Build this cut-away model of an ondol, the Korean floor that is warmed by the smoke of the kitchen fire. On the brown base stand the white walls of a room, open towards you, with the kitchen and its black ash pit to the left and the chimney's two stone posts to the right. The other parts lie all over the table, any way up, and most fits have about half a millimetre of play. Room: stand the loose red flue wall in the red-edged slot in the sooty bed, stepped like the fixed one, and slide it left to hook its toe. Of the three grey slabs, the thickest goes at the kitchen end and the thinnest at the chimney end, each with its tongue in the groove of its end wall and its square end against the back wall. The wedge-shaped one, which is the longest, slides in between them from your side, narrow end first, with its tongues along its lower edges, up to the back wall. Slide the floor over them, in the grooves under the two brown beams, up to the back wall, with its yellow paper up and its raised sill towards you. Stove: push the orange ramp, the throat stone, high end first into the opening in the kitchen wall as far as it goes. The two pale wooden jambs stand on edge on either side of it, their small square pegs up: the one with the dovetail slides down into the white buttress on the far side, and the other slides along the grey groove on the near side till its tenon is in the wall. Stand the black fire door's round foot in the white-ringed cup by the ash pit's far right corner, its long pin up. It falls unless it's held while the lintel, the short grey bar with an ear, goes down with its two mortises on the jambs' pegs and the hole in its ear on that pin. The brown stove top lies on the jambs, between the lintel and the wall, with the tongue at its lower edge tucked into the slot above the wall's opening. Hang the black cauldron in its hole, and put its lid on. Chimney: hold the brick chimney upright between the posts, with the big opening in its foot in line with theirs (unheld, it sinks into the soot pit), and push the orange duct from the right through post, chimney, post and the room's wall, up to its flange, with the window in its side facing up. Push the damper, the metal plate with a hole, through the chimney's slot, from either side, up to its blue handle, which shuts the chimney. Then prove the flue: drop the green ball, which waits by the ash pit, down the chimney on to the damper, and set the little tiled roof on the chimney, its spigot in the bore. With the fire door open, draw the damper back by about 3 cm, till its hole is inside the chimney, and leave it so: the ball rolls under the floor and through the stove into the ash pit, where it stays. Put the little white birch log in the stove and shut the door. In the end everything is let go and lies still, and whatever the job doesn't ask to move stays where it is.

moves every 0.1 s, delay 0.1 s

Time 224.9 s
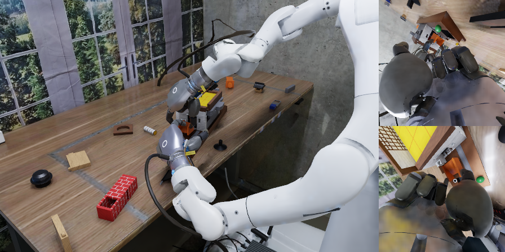C528 R499617474519590540591499460039e586540513 L507609447550535579416497555065e569577356

R500508503508501500490
R499504503505501500490e493492491
Re495492497
R497498504
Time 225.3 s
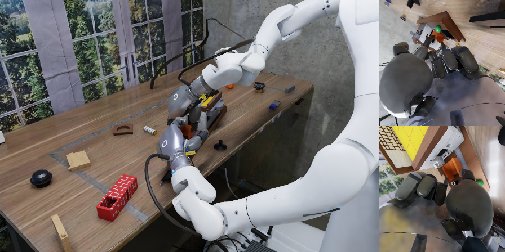C528 R500619474520586546591500459039e584539509 L507609447550535579416497555065e569577356

R498499503
hold
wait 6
R501499501499499500490
R501498501499498499490
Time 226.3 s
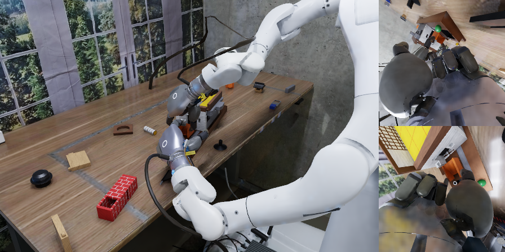C528 R500619475519587546591501459039e583539509 L507609447550535579416497555065e569577356

R501501501
R501504500
R503505504e499495504
R505504507e499492507
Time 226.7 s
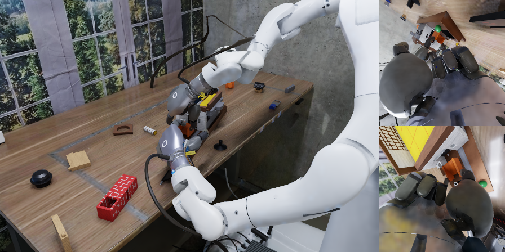C528 R500620476520587545592500460039e584538511 L507609447550535579416497555066e569577356

R503499510
R504499510
R503500508
R503500507
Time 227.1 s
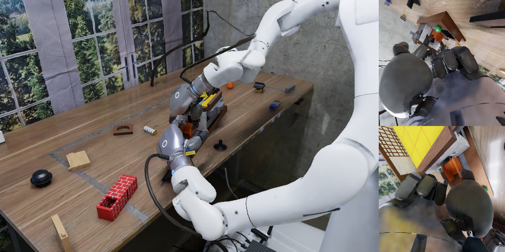C528 R502620479520587545592500460039e584536514 L507609447550535579416497555066e569577356

R503500507
R503500508
R502500505e499494504
R502500505e499493504
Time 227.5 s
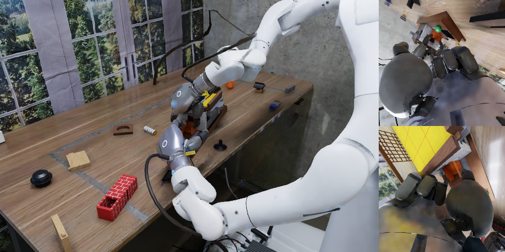C528 R503620481520587545592500460039e585536516 L507609447550535579416497555066e569577356

R502500507
R502500505
R501500503
R501500503
